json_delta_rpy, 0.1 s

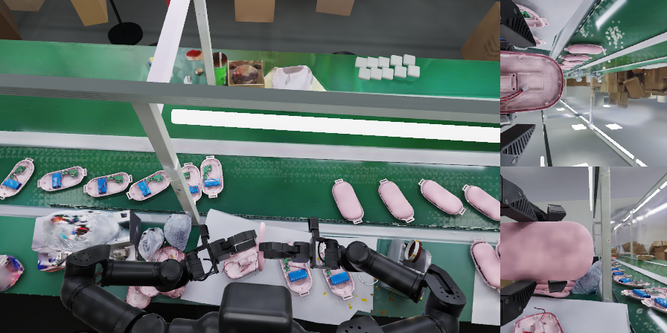R 284 -11 174, -1 100 -1, -2 -1 -100, 87. L 332 -16 178, 40 -92 0, 0 1 100, 108. Camera 42 6 1247, 47 3 -88, 7 -100 1

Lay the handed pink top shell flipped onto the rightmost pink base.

{"right": {"position": {"x": -3.4, "y": -11.8, "z": -5.0}, "rotation": {"roll": -3.6, "pitch": -0.6, "yaw": 1.1}, "grip": 0.66}, "left": {"position": {"x": -3.6, "y": 7.3, "z": -4.4}, "rotation": {"roll": 2.6, "pitch": -1.1, "yaw": -2.1}}}
